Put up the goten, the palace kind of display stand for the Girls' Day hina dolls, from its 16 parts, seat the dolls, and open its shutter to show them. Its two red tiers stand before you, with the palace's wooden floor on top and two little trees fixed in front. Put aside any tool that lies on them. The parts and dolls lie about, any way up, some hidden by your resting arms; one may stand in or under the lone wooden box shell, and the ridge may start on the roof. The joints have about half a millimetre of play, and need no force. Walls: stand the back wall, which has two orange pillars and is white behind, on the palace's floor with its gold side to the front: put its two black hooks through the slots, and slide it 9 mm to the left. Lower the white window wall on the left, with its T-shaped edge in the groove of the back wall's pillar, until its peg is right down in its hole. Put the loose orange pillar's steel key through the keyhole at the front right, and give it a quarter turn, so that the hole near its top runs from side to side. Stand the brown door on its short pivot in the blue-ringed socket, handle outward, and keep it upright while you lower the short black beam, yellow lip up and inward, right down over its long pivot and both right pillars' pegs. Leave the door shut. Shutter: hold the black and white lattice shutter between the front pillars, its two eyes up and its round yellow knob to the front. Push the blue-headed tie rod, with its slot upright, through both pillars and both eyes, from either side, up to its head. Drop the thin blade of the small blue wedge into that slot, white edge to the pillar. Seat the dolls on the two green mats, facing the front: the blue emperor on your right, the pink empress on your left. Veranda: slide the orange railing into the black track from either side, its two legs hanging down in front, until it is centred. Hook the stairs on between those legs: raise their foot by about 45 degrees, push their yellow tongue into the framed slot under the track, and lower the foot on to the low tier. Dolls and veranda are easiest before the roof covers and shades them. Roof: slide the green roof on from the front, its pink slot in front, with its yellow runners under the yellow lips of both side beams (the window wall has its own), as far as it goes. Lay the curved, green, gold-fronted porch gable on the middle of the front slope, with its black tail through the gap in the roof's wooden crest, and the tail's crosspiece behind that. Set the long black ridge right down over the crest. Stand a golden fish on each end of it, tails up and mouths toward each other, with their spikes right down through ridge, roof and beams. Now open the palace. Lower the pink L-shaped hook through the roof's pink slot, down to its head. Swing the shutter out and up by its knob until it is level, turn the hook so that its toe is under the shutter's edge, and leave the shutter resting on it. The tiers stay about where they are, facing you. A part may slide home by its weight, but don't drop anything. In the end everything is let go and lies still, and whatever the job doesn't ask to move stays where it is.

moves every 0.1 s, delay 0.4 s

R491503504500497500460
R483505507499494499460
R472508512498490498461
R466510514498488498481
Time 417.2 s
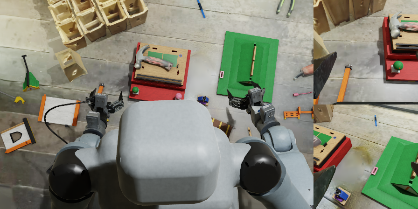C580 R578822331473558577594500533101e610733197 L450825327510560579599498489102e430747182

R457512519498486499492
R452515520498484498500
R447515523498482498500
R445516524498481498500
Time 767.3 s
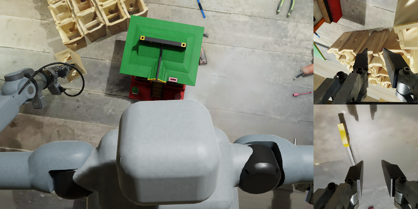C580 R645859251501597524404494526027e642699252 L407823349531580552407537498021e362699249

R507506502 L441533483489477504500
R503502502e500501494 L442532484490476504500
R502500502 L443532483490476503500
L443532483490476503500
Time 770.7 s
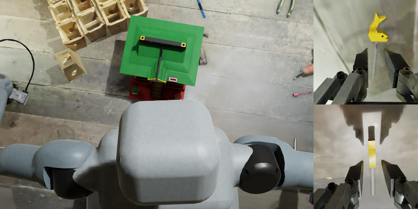C580 R652873250503597523401500515027e640710242 L335871328478597509464501407021e372734260

R500507505
R499504504501500501474
R499502503501500501474
R500500502500500500484
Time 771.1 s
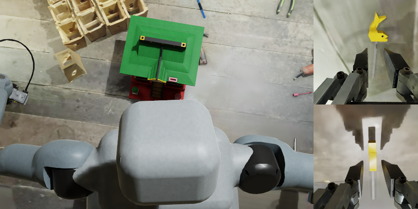C580 R652876250503597523401500515027e639713241 L335871328478597509464501407021e372734260

R499500503500500500492
R499500503500500500492
R499500503501500500492
R499500503
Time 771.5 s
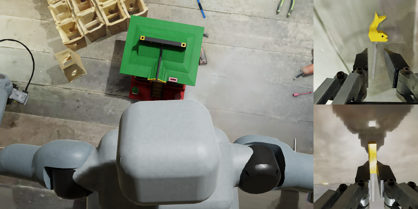C580 R652877251502597523401499515009e639714240 L335871328478597509464501407021e372734260

R499500502
hold
hold
hold
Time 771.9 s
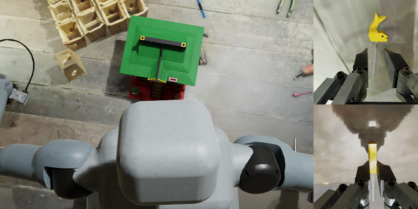C580 R652877251503597524401499515010e639714240 L335871328478597509464501407021e372734260

hold
L498502500
L496505500
L495506499500501500500
L496505499
L495505499
L496506500499501500500
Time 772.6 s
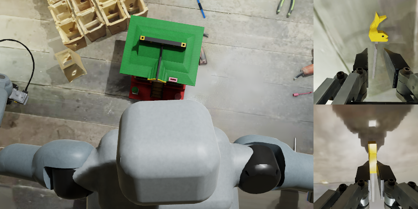C580 R652877251503597524401499515010e639714240 L335872328478597510464501407021e372735260

L495506499
L495505500
L496506499
L497507500
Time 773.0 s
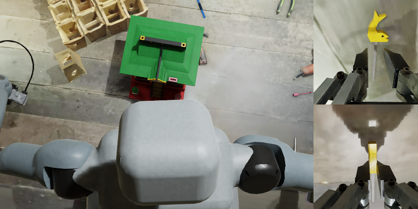C580 R652877251503597524401499515010e639714240 L333874328478597509462500408021e373736262

L498506500
L497506500
L497506500
L498507500
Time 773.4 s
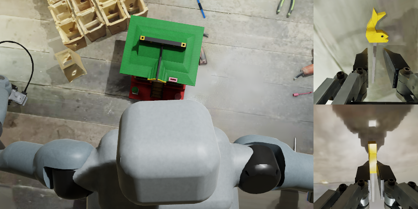C580 R652877251503597524401499515010e639714240 L332877328478597509462500408021e375739263

L497506500
L497507500
L497506500
L498503499500500500479
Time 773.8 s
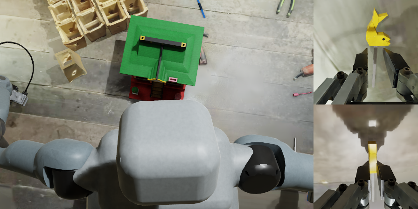C580 R652877251503597524401499515010e639714240 L332880328478597509462500408021e377741265

L499501499500500500479
L500501498499500500488
hold
hold
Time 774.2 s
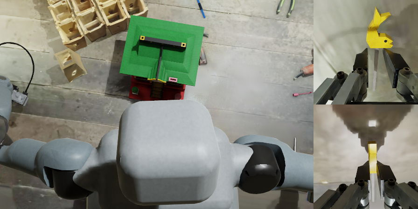C580 R652877251503597524401499515010e639714240 L331882329478597510462501408013e378743267

hold
hold
hold
hold
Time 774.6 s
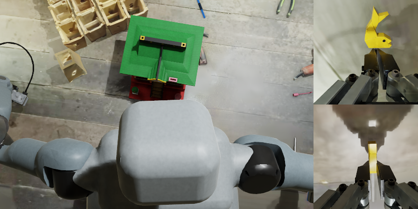C580 R652877252502597524401499515010e639711242 L331881328479597509462500407004e377741266

hold
R497491503499501501491 L503491500501499499497
R494481507498502502491 L506482501501499498497
R490472512497503503491 L511470507503497497496
R483469516497504504491 L518464511504496495496
R470471527495507507491 L535462515506493491496
R461474535492509510491 L546461519508489488496
R455474545493510511491 L555461521510488486496
R455473548493510511491 L555461520510488486496
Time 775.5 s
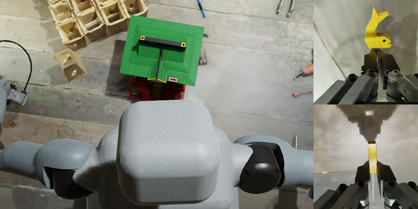C580 R647866257499598520402495522010e641702249 L337870328484598510468504405004e372734260

R453472545493510512491 L556461519509488485496
R455471548493510511491 L557460520509488485496
R457471546493510511491 L555459520510487486496
R456470547493510511491 L556459518510487486496
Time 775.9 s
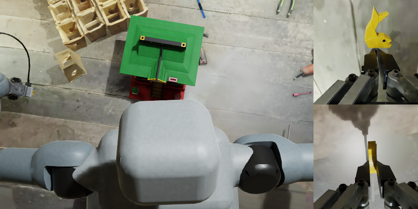C580 R633857270488599510408485536010e642692257 L354858334498598519487518403004e367723254

R458469544493509510491 L556460517509488486496
R457468545494509510491 L556460517509488486496
R457467544494510511491 L556460517509488486496
R456467543493510511491 L556460516508488486496
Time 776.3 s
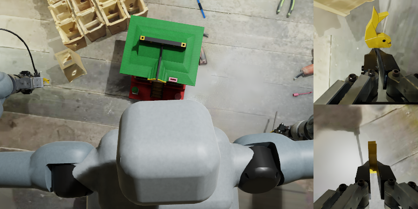C580 R615846287473596501418476553010e641687260 L376842341514593533512531406004e364712249

R457467542493510511491 L557460516508487486496
R457465543494510511492 L557460516509487486496
R459464542494511511492 L558460515509488485496
R459463541494511511492 L557461514509488485496
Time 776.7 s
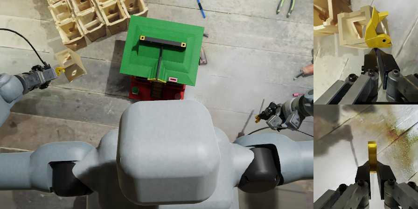C580 R597833303458591495432472568010e641690258 L398827348525585547537537415004e362702248

R460463540493511510492e494551492 L556461514508488486496
R460463540493511510492e491551498 L558461513508488485496
R459460540494511511492 L559459515509487485496
R460460538493511511492 L558458515509487485496
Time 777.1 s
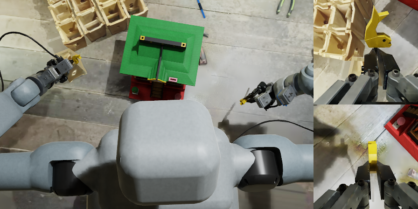C580 R579819318443582494449471581009e641704254 L420811355530571563561537430004e362699247

R460460535492511512492 L559457515509488485496e511558489
R460460534492511512492 L557457516509487485496e520574486
R461460534493512511492 L555457516509486484496
R461459533492512511492e493513519 L555456516510487484496
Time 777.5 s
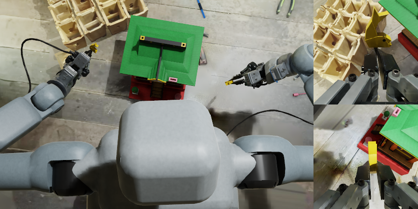C580 R562804333430571495467474591009e638721255 L441797360529557577580529448004e364710246

R460458531492511512492e493511520 L551460514509488486496
R461458532492511512492 L547465512507489487496
R464461529492511511492 L538481511506491490496
R468463527493510510492 L531495509505493492496
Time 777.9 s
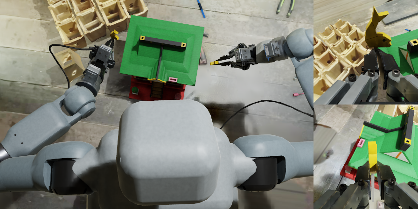C580 R545787346418558500488483598009e634731261 L463781367523541588593516468004e375738244

R473476523495508508492 L520508506503495494496
R477488520496507508492 L514510505502496496496e524518497
R483500515496506506492 L504507503501497499496e514510497
R488507512496505504492 L500504501
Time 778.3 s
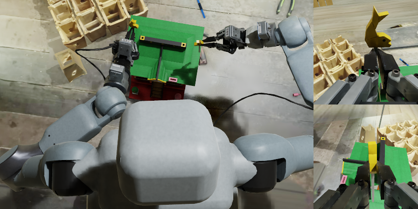C580 R531772358411545508506494600009e630737268 L480773371516530594598503482004e392761247

R494505506498502502492 L497500501
R498502502 L497499501
L497499501
L497499501
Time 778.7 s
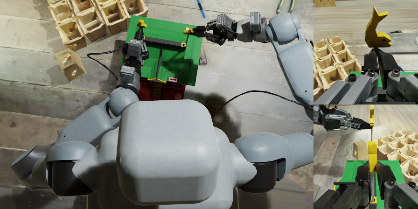C580 R523770365408537514515501599009e626743271 L484775372515527595599500485004e400767247

L497499501
L497499501
L497499501
L498499501
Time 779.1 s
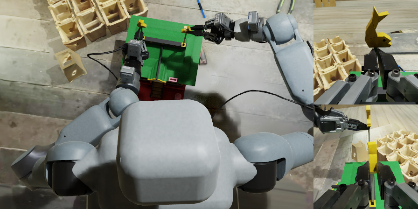C580 R522770365408537514515501599009e625744271 L483775372514527595599500485004e400767247

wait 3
R500500498500503500492
R501501497500505500492
R501501496
R500500498
hold
hold
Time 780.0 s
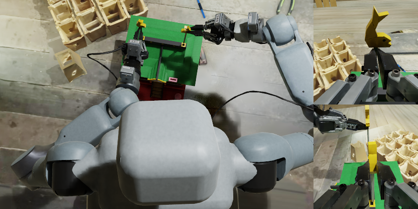C580 R523770365409537517519501598009e625743270 L483775372514527595599500485004e400767247

hold
R501501500
R501502500
R501503500
R501503500
R500504500
R500504500
R500506500
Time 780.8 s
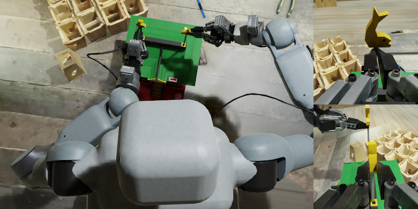C580 R523771365409537518519501598009e626743268 L483775372514527595599500485004e400767247

R499508500
R499510500
R500510499
R500510499
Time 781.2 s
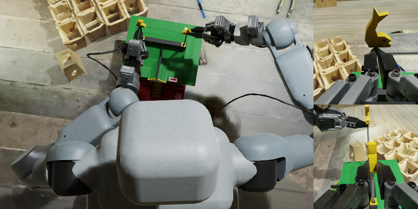C580 R523772365409537518519501598009e626744268 L483775372514527595599500485004e400767247

R500509500
R500509500
R501509500
R501510500
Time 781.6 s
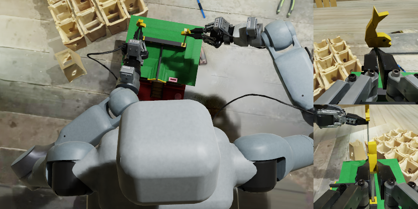C580 R523774365409537518519500598010e625744268 L483775372514527595599500485004e400767247

R500510499
R500510499
R500509500
R501509500
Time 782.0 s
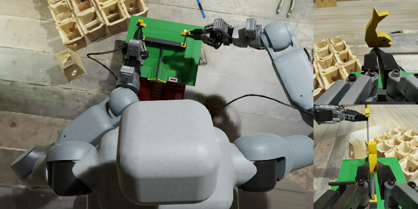C580 R523777365409537518519500598010e625745268 L483775372514527595599500485004e400767247

R501509500
R500510499
R500511499
R500511499
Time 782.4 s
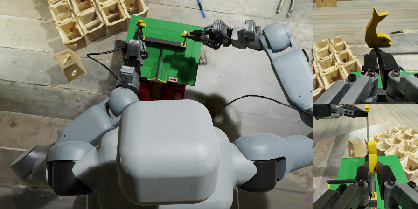C580 R523779365409537518519500598010e624746268 L483775372514527595599500485004e400767247

R501508500
R501508500
R500509500
R500511499
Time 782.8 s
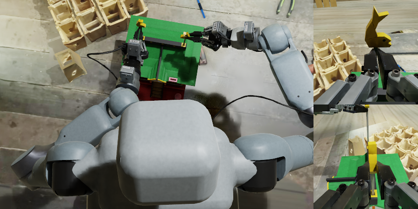C580 R523782365409537518519500598010e623747268 L483775372514527595599500485004e400767247

R500511499
R501510499
R501508499
R500508499
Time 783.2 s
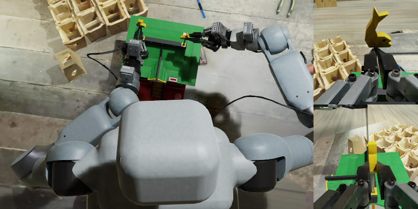C580 R523784365409537518519500598010e623747268 L483775372514527595599500485004e400767247

R500510500
R501511500
R501510499
R500510499
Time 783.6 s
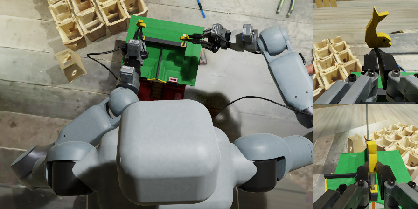C580 R523787365409537518519500598010e622748268 L483775372514527595599500485004e400767247

R500509499
R501509499
R501509499
R500511499
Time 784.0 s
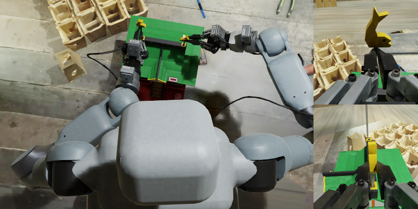C580 R523789365409537518519500598010e622749268 L483775372514527595599500485004e400767247

R500511499
R501511499
R501509499
R501509499
